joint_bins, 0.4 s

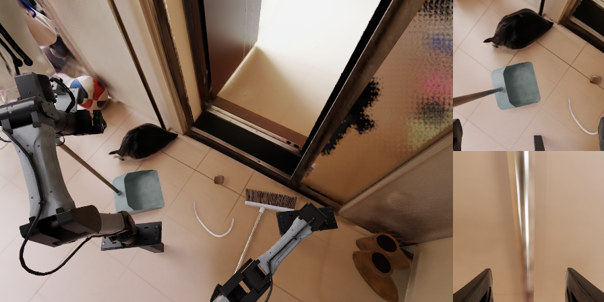R joints 126 184 118 -38 5 -21, -219 -1 62, 21 -13 -97, 52 85 0, 54. L joints 14 77 99 -84 7 12, 273 372 705, 48 1 -87, 3 -100 0, 98. Camera -175 -26 1314, 47 -2 -88, -8 -100 -2

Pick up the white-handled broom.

128 128 129 128 128 128 140 128 128 128 128 128 128 255
